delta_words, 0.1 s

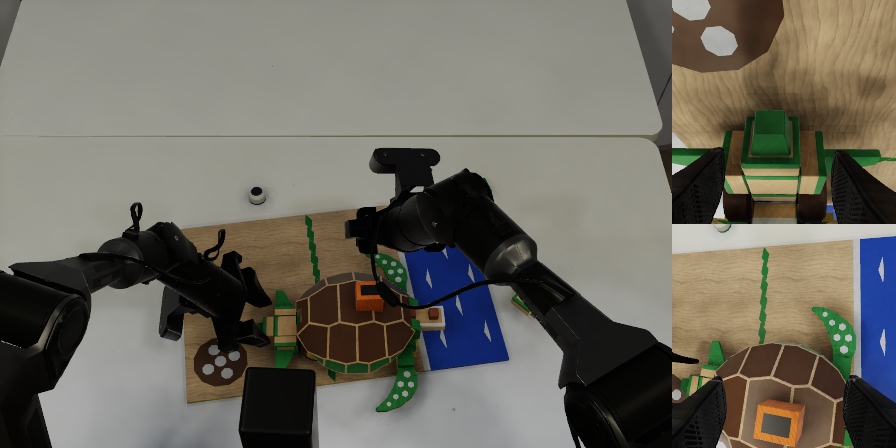R 64 863 593, -27 86 43, 96 22 17, 59. L -107 1027 558, 52 85 3, -3 -1 100, 54. Camera 1082, 0 82 58, 100 0 0

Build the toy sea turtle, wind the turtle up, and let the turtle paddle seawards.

R right 7 down 10 away 27 tipaway 1 ccw 1 tipright 1 open 1 L left 12 up 15 near 2 ccw 1 open 1
